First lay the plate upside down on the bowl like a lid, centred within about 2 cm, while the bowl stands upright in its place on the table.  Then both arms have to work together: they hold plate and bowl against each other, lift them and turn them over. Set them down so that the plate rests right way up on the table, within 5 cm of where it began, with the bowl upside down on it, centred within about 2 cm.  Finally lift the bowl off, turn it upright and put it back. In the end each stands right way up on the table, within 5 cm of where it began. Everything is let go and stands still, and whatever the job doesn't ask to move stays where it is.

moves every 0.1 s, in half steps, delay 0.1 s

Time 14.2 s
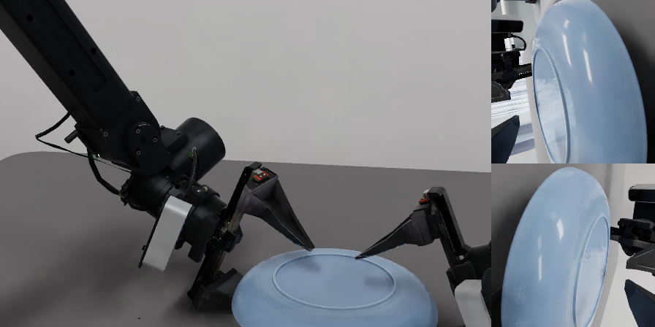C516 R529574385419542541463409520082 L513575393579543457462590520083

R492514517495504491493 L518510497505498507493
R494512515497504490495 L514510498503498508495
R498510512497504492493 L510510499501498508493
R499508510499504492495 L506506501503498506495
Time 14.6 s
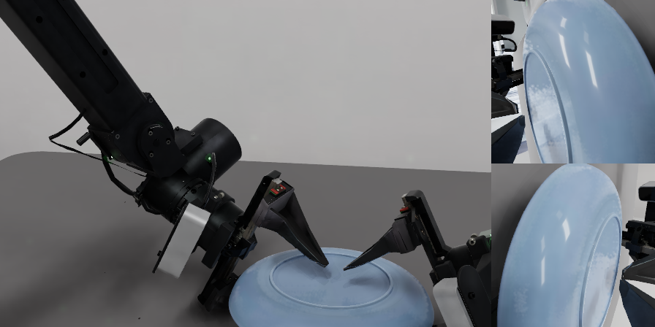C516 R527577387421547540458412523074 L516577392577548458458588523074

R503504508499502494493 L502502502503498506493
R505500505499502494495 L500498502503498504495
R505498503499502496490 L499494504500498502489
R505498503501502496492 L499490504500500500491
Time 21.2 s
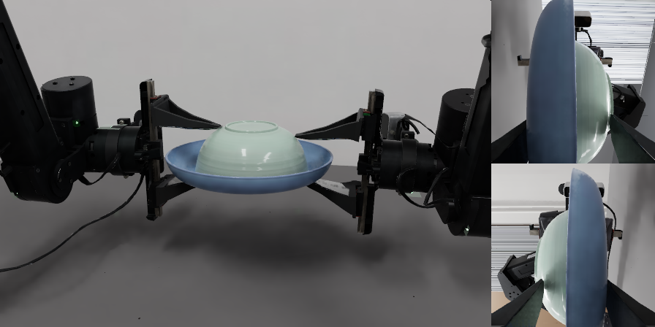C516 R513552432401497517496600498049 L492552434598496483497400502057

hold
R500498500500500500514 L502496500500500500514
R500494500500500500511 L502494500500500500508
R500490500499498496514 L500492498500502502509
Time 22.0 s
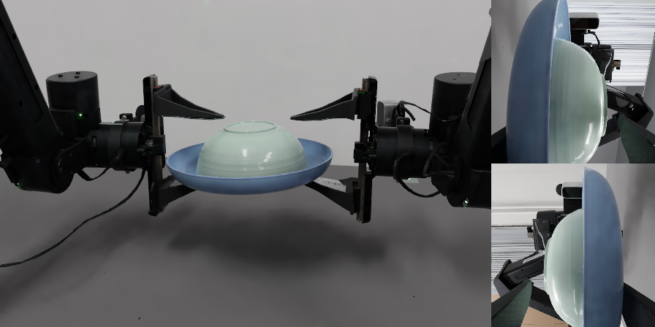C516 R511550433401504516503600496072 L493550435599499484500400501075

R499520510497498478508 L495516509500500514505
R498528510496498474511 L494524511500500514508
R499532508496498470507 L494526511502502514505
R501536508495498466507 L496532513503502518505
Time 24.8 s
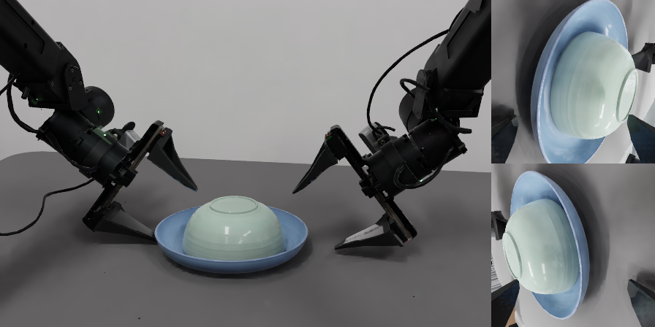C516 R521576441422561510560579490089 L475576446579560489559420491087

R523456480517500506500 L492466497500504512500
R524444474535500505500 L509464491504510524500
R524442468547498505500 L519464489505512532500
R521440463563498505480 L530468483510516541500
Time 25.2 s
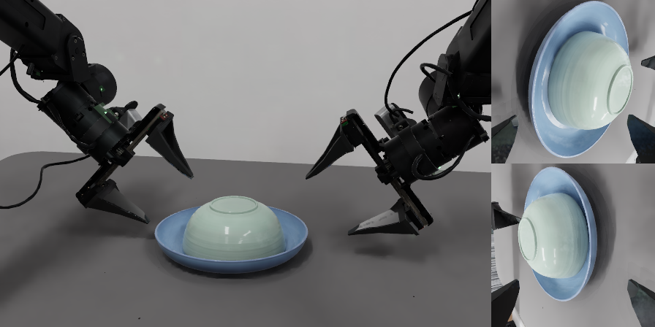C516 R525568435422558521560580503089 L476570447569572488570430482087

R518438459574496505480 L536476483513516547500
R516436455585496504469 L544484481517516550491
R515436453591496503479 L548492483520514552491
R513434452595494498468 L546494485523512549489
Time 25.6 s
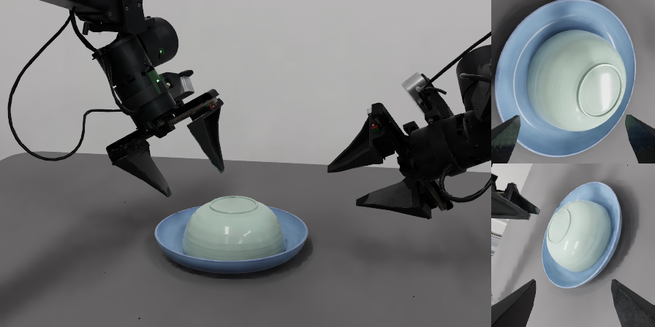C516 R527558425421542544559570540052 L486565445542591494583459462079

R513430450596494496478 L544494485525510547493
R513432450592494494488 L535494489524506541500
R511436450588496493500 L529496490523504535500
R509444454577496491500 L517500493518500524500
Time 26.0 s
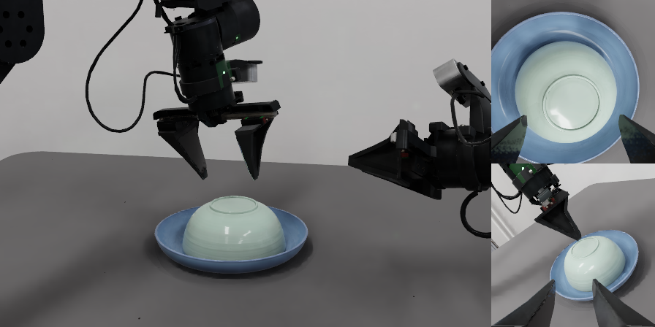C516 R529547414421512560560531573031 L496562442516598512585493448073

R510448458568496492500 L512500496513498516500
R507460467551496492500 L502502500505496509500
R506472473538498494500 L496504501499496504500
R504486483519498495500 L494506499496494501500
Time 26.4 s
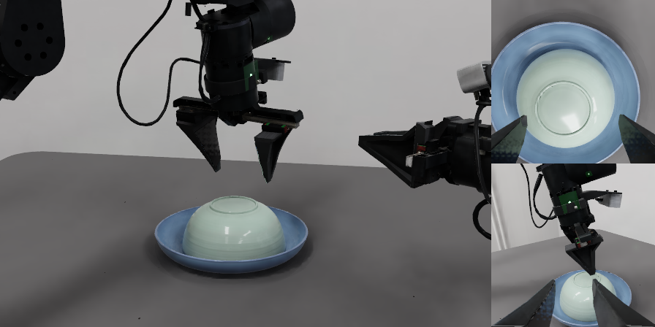C516 R530541409420498560560507580031 L498562442510598518584501446073

R503494492510498497500 L494506499496494499500
R503500495 L494506499496494499500
R503502495 L496502499496494499500
R503502495 L498502498496496499500
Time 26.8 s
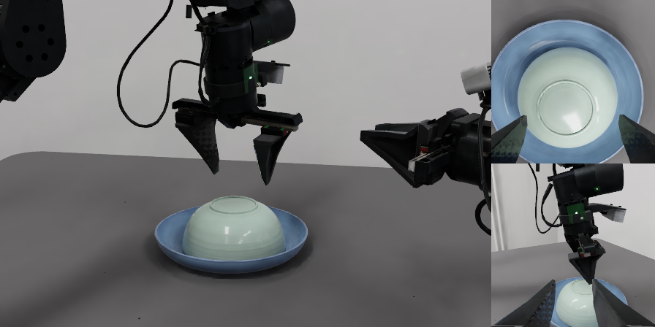C516 R530540408420496560560503580031 L497562443509598518585501448073

R503504495
R502504498 L500506498
L500504498
hold
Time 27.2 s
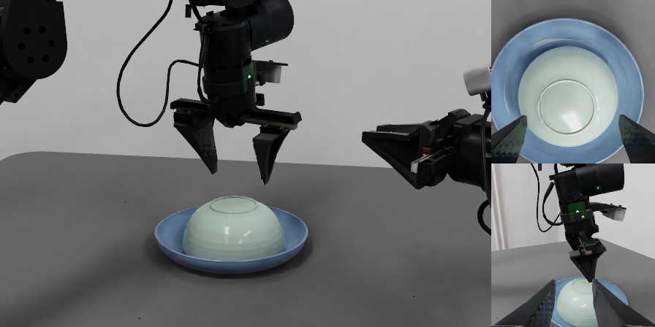C516 R531540408420496559559502580031 L497562442509598517586501448073

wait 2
L498504500
L498508500
L496516503498500500500
L497520507
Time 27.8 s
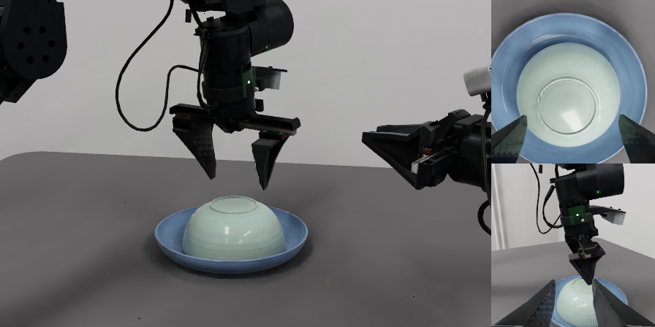C516 R531540408420496559559502580031 L496565442508598515586501449073

L497528507498500500500
L499530506
L501530506498502500500
L501530506496502503500
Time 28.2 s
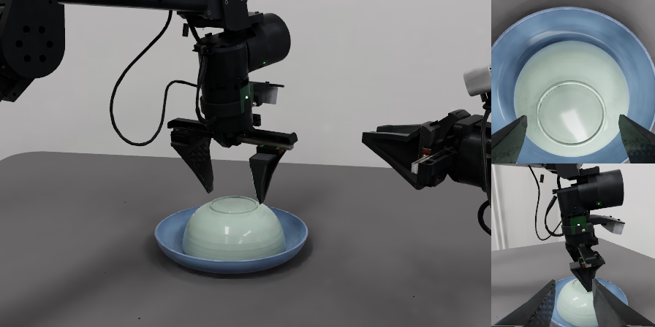C516 R531540408420496559559502580031 L496570443508599513586500449073

L503522506
L500516502
L500512500500502500486
L500510500500502500486
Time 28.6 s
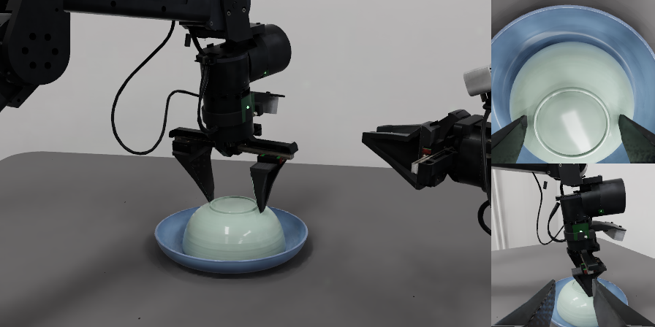C516 R531540408420496559559502580031 L496572443508599513586500449069

L500512500498502502490
L500514498498502502495
L500514498
L500514498
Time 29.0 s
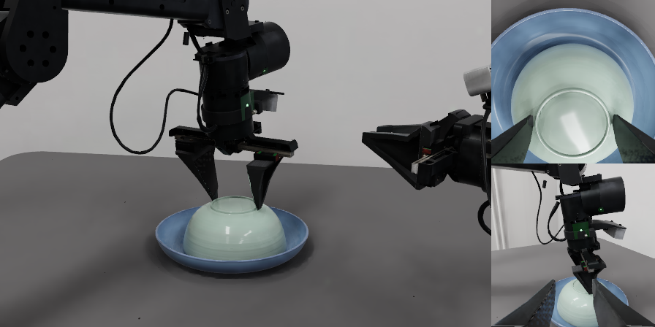C516 R531540408420496559559502580031 L496571444509599513586499450063

L500514498496502503484
L500512498
L499512496
L497512496
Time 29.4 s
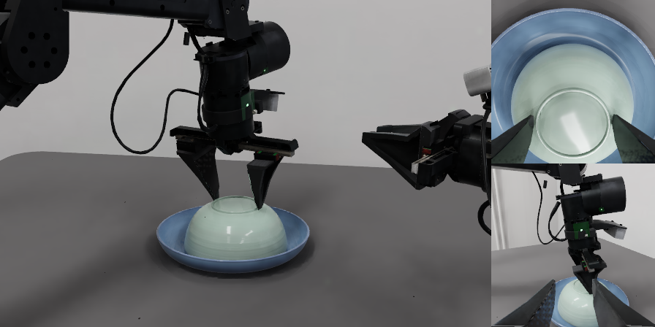C516 R531540408420496559559502580031 L496571444509599513586499449062

L497512496
L497512496
L497512496
L497506494
L495502493
L492488489
L490474485
L487456480499496496490
L489438479500490486490
L500420484503478463490
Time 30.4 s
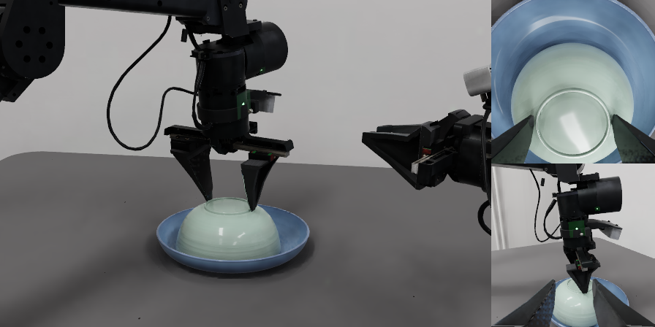C516 R531540408420496559559502580031 L494569440508599510587498450062

L506414487504468447490
R498500498 L514416486499460427490
L525418488497456413490
R492498497500496500500 L530418487492460402490
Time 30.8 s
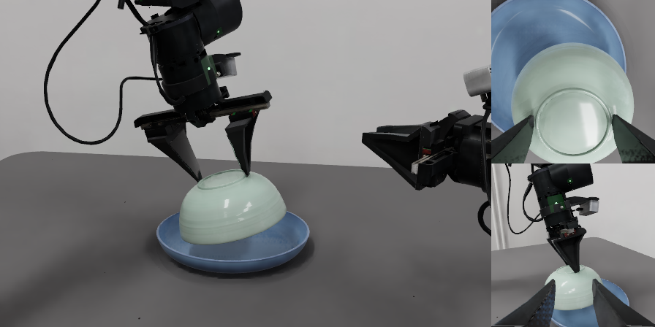C516 R530540408420496559559503581031 L493558434541590512589464472062

R485498494500494502500 L535414489489466397490
R474498490500492502500 L534414487485478397490
R470496488502490500500 L534412483485490397490
R468496487502490500500 L530416481484504407490
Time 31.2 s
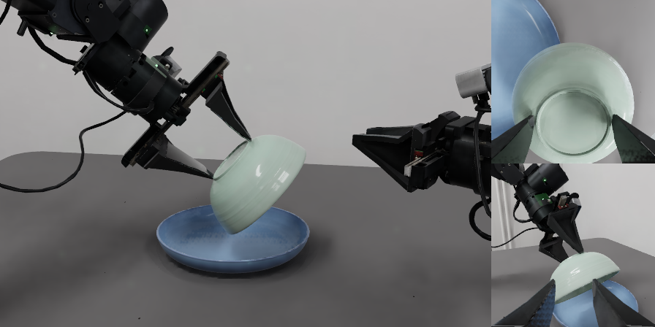C516 R526540406417496555555502584031 L496551429582555514556417495062

R468498487500488500500 L525418480488514417490
R467498485500488502500 L519426481492522434490
R469498484500488502500 L515436480496524446490
R471496484502490502500 L510444484500522462490
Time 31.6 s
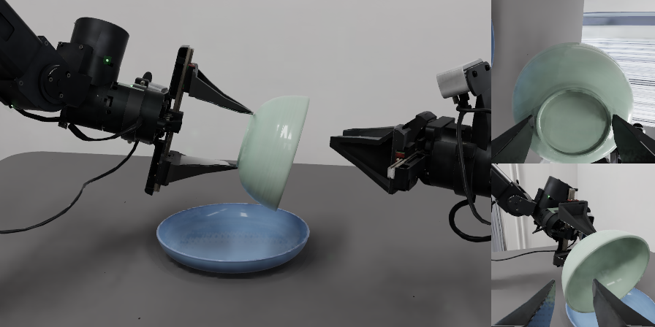C516 R520540403413496549548503587031 L500545425598518501518402503062

R476496485502492500500 L506452485502520471490
R484496490 L503460492506512483490
R491498495500498500500 L501468496506506489490
R496500501 L500472500507502493490
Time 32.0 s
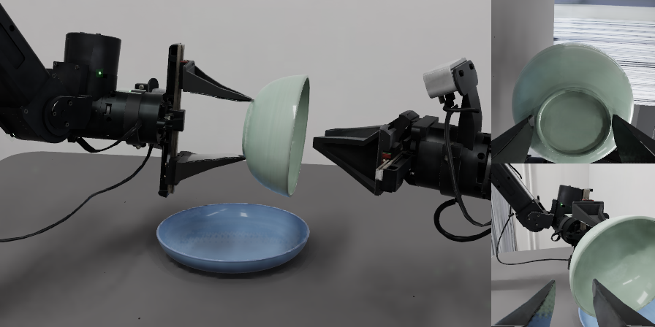C516 R517539401411495545544502590031 L501542424600508494508400504061

L500476500507502495490
L500476500508502497490
L500476500508502497490
L500480502508502497490
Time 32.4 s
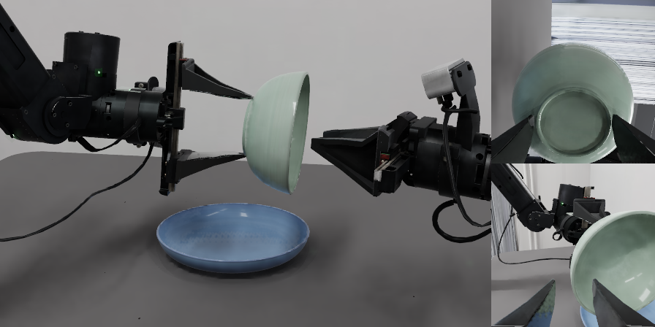C516 R517540401411496544544503590031 L501541423600507493507400503061

L500488502
L500494500
L500496500
hold
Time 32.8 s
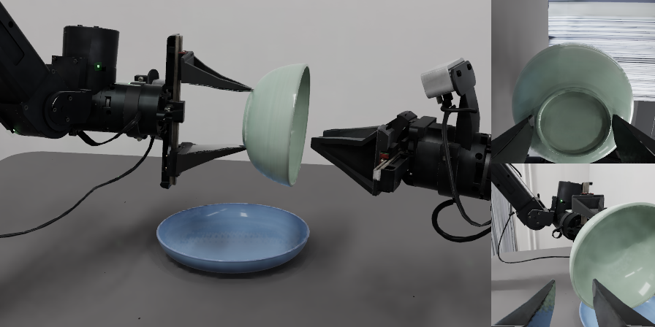C516 R517540401411495545545503589031 L501539424600506493506400501061

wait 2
R496500501
R492500503
R483502509500498502500
R478502513
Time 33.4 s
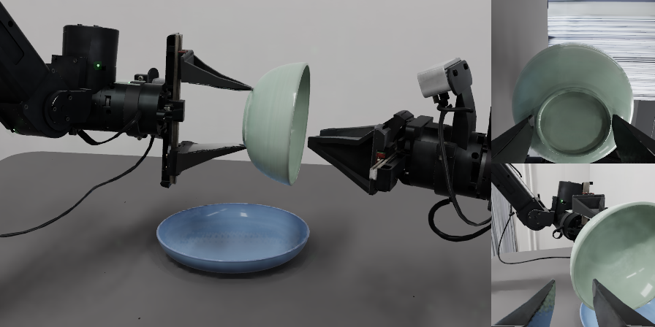C516 R515540402410495544544503590031 L501539424600506493506400501061

R472500516
R468498517502498502500
R470502515
R471500512500498502500
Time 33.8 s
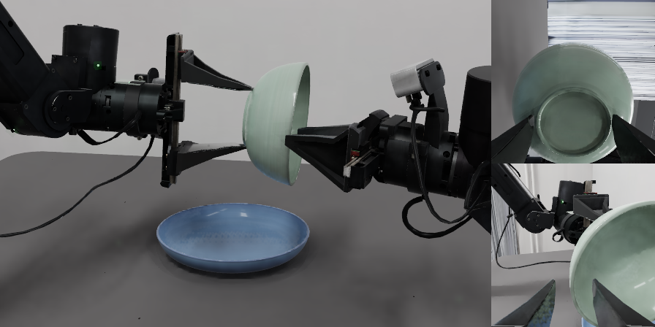C516 R509540405410495543543504590031 L501539424600506493506400500061

R479498509500500502490
R485498506500500502490
R492498503500500502474
R498498502502500502478
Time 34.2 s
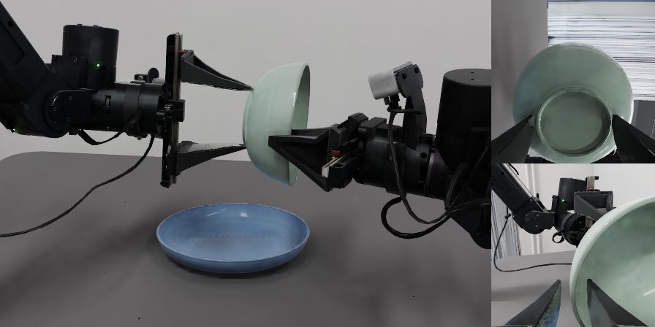C516 R506541406410494542542504591009 L501539424600506492506400500061

R500498500502500500491
R502498502500502500495
hold
hold
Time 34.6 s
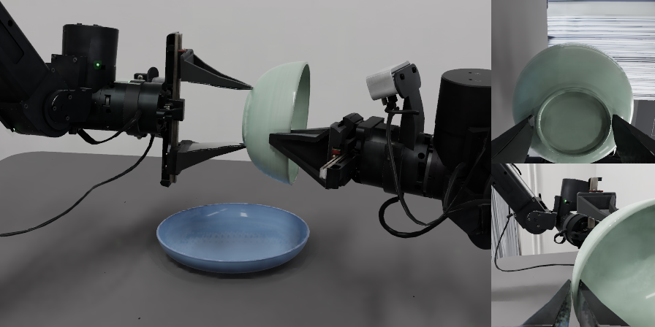C516 R506540406409494542542502591005 L501539424600506492506400500061

L500500500500500500514
hold
L500500500500500500496
L500502500498500500488
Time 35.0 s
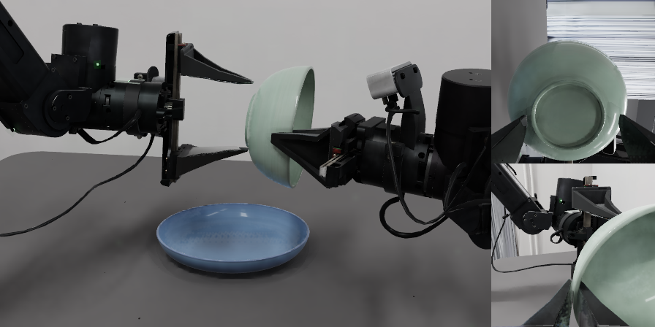C516 R506541407410494543543504590005 L501539424600506492506400500069

R497498496 L500502500498500500493
R499498496
hold
hold
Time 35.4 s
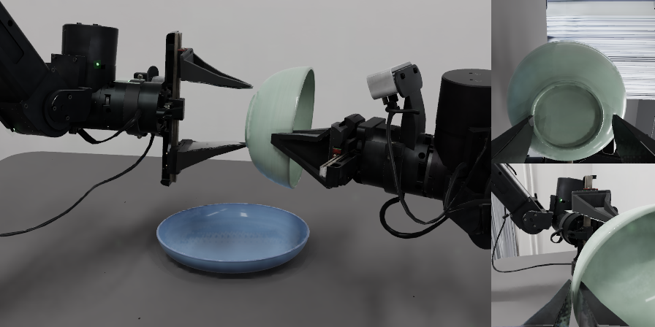C516 R506541406410494543543504590005 L501539424600506492506400500062

L500502500498500500515
L500502500498500500515
L500502500498500500509
hold
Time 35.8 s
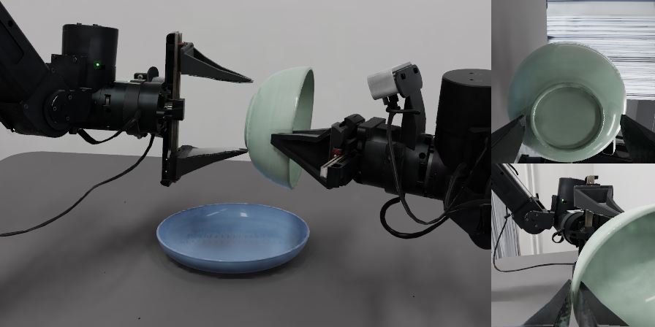C516 R506540406410494543542504590005 L501539424600506492506400501076

hold
hold
L492500501
L484500502
L460500500504496501500
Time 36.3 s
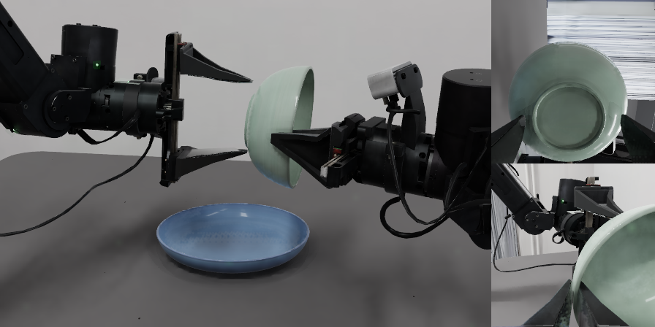C516 R506540406410494543542504591005 L499539424600506493506400501076

R502502500 L441498499510490501500
R507510493501506492496 L420502492521482503500
R512518486502510484496 L407506487529474506500
R521532479503516467496 L402508482538466511500
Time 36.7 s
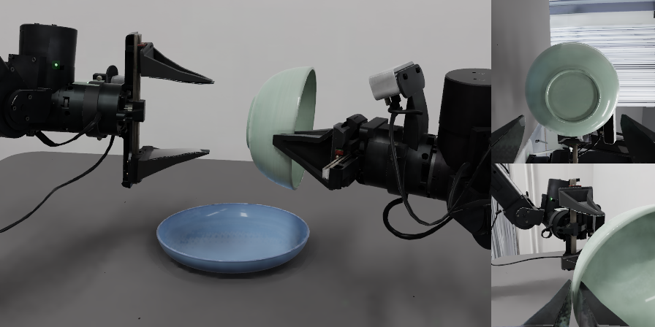C516 R507541404411496545545501590005 L485539422600507503508401492076

R526544474504520457496 L402512480545462516500
R533558465505516439496 L402514478548458521500
R539568460503514423496 L402516478546458526500
R543578451502500407496 L406518479541460528500
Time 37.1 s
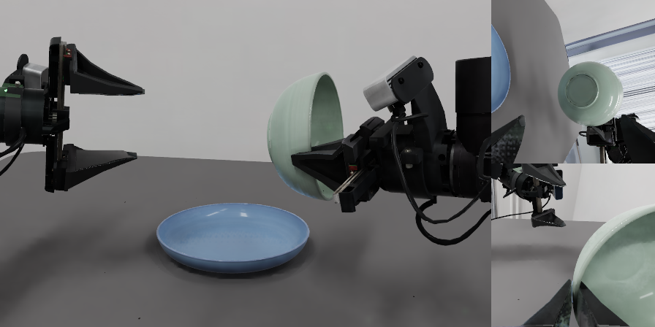C516 R513547398419522554551480584005 L466540417594513531523408469076

R549582446501490395496 L412520481537464531500
R550582440500472389496 L429518484528472528500
R553576438497458385496 L444514488522478523500
R551568438492444394496 L467510493512486514500
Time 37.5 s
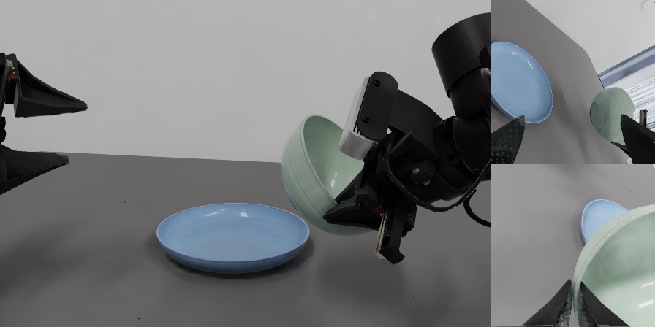C516 R521559389444568547516453587005 L452542414583519552544420459076

R550562440489438400496 L481508497507492509500
R543556447486438417496 L492504499503496506500
R540548456486442429496 L496502501
R530542467486456449496
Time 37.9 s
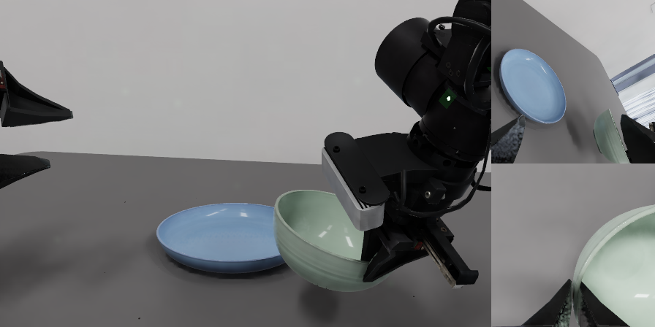C516 R529570381476594525459466585005 L450543413581521554547422458076

R521538475489466465496
R512532484493482483496
R505528491497492492496
R501522494
